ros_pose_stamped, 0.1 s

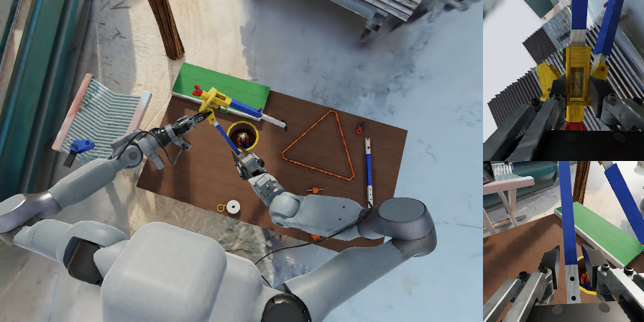R 418 30 368, 56 70 -44, 81 -57 12, 28. L 489 150 462, 72 -69 3, 41 40 -82, 22. Camera 115 -83 1541, 23 7 -97, 30 -95 0
right_pose: {position: {x: 0.4182, y: 0.0297, z: 0.3679}, orientation: {x: -0.740, y: -0.417, z: -0.489, w: 0.198}}
right_gripper: {position: 0.0283}
left_pose: {position: {x: 0.4890, y: 0.1501, z: 0.4615}, orientation: {x: -0.070, y: 0.692, z: -0.545, w: 0.469}}
left_gripper: {position: 0.0224}

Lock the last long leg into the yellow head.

right_pose: {position: {x: 0.4049, y: 0.0051, z: 0.3780}, orientation: {x: -0.744, y: -0.414, z: -0.487, w: 0.196}}
right_gripper: {position: 0.0336}
left_pose: {position: {x: 0.4890, y: 0.1500, z: 0.4615}, orientation: {x: -0.069, y: 0.691, z: -0.545, w: 0.469}}
left_gripper: {position: 0.0000}
